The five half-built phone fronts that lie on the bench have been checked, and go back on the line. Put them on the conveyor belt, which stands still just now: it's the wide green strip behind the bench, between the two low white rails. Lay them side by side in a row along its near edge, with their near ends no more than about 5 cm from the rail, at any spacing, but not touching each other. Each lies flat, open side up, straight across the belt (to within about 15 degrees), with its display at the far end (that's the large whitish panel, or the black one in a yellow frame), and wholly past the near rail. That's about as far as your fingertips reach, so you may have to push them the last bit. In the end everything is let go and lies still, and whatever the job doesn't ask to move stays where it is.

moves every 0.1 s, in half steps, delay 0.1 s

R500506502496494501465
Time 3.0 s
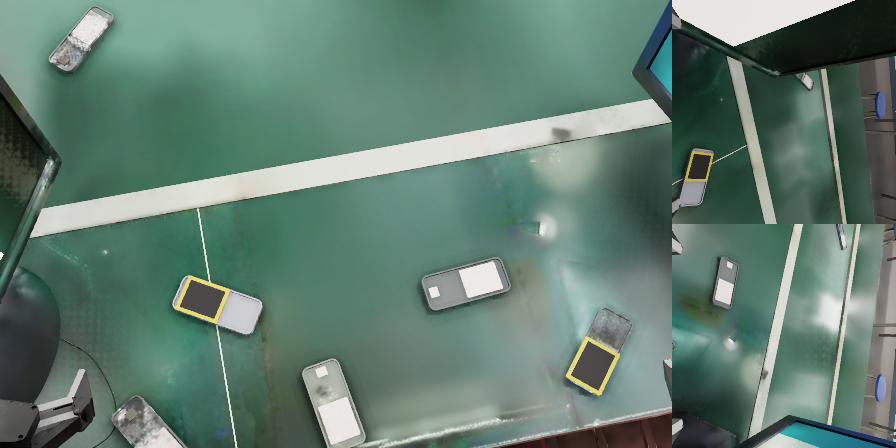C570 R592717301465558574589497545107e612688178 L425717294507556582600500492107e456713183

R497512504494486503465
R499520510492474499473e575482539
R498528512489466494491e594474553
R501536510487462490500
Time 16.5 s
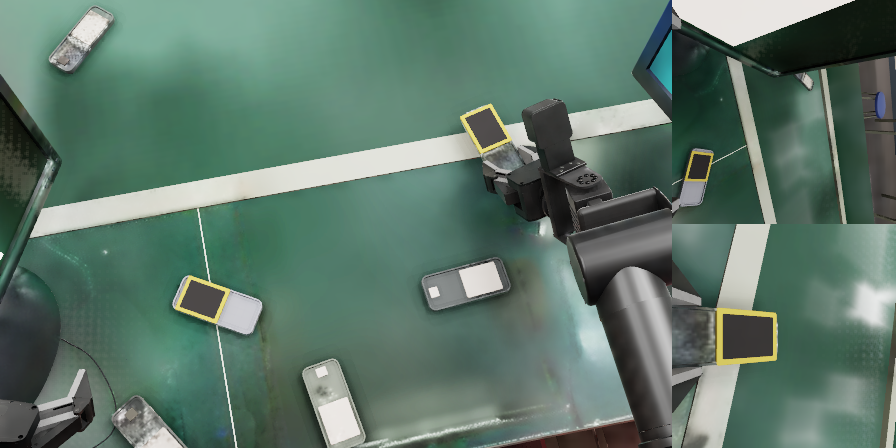C570 R556774375475571566593499537047e585710260 L425717294507556582600500492107e456713183

R476508557502532502490
R477510553500524502490e470468558
R477512551500516502490e485458567
R490512545500506498490
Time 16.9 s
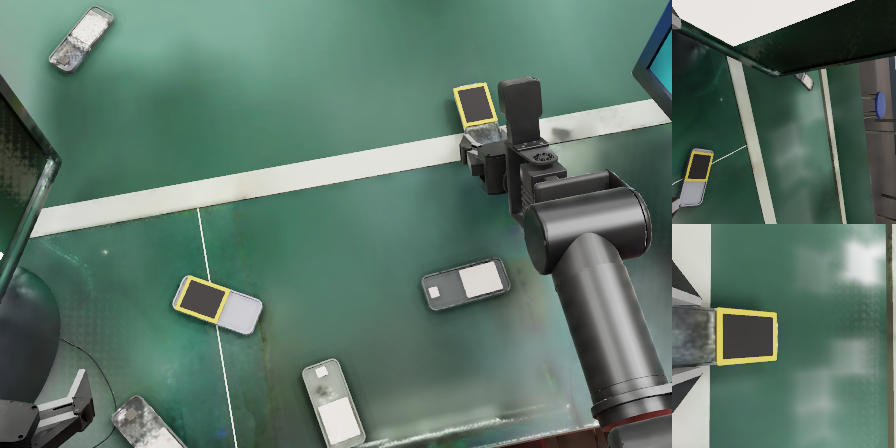C570 R552777386486571569598501519047e576705270 L425717294507556582600500492107e456713183

R489512537
R490508527
R491504519
R494504513
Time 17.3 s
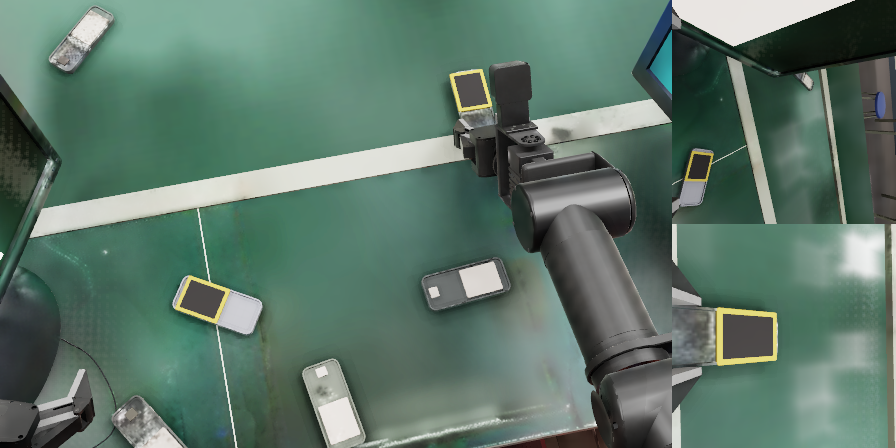C570 R551780391487571569598500518047e573698279 L425717294507556582600500492107e456713183

R495504509e503478523
R495500505500500500514e506488513
R506498503503498494512
R502498500502498498509
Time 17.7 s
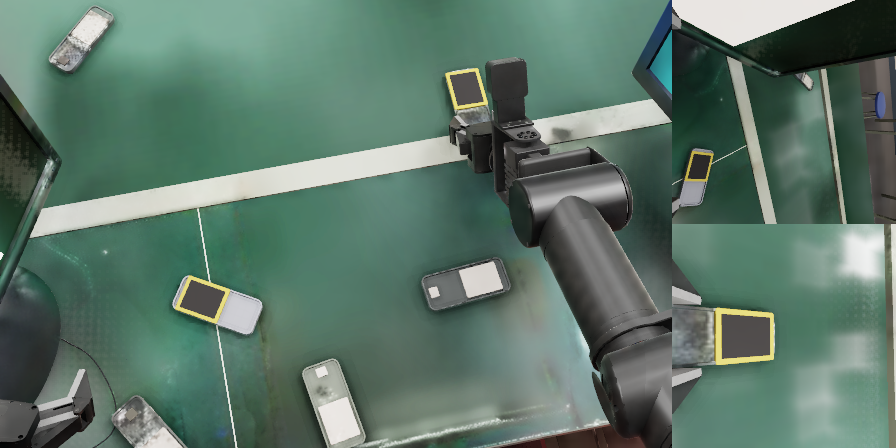C570 R550780392487571570598500519056e573695283 L425717294507556582600500492107e456713183

hold
hold
hold
hold
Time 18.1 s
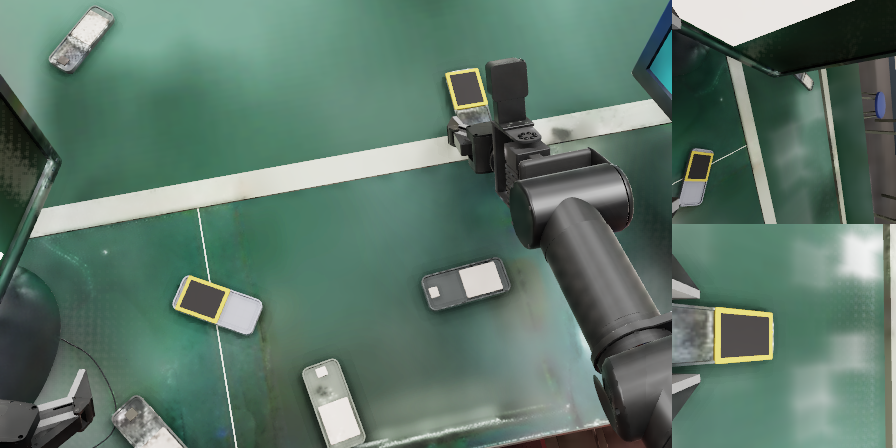C570 R550780392486570570598500519057e574697280 L425717294507556582600500492107e456713183

R504498484502500500500
R506496471506500501500
R510504459508502501500
R510512455508502501500
R506508469506500503460e535524464
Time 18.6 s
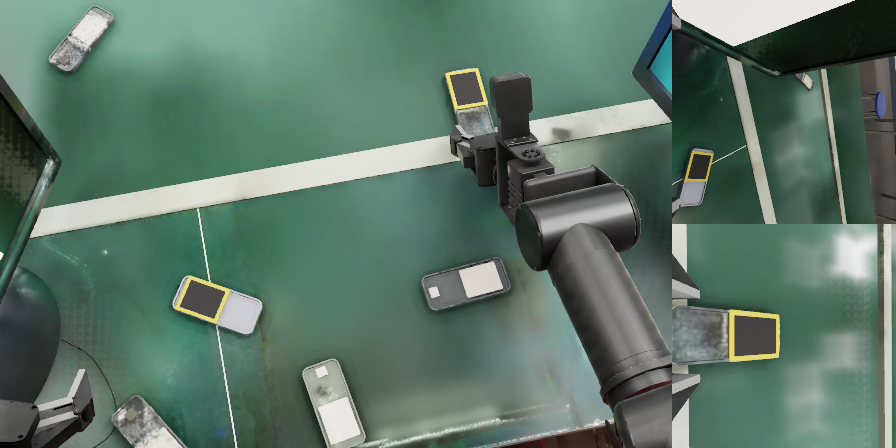C570 R551779386486566574598500519057e579704272 L425717294507556582600500492107e456713183

R505506480502500502460e534510485
R505500495503498496469
R498500498502498498487
R499500508500500500495
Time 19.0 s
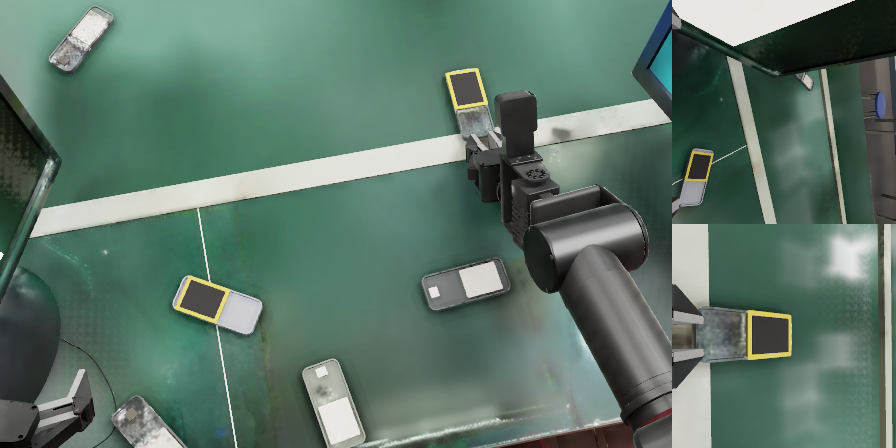C570 R552780384486565574598500519016e582706269 L425717294507556582600500492107e456713183

R498500516
R495500520
R493498519
R493498519
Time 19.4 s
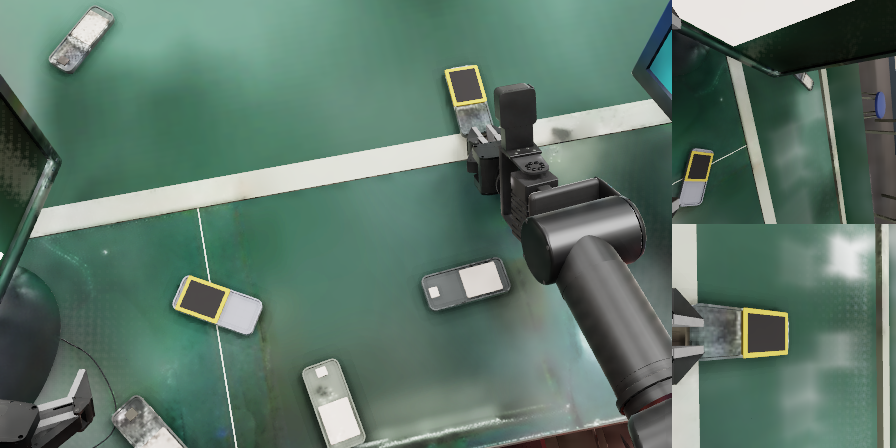C570 R552780387486566574598500518015e581703273 L425717294507556582600500492107e456713183

R492498517e496478530
R492498517e496478528
R500498516
R498496514
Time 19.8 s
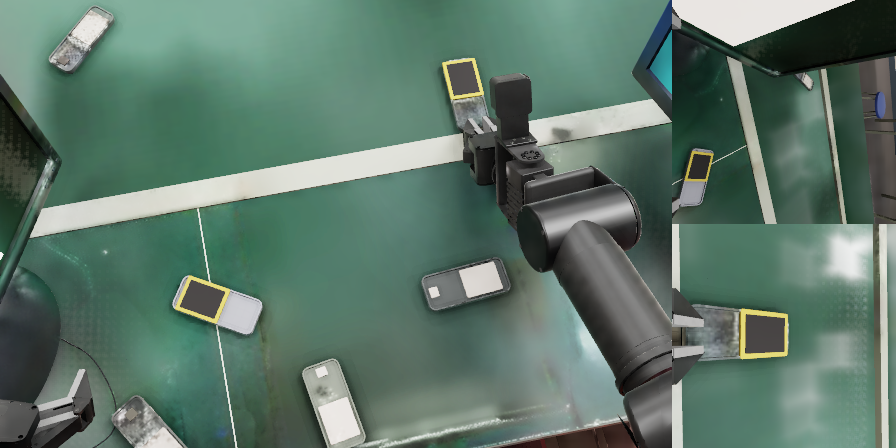C570 R551780391486566574598500518015e579700278 L425717294507556582600500492107e456713183

R493498507
R495498507
R495500507
R495500509
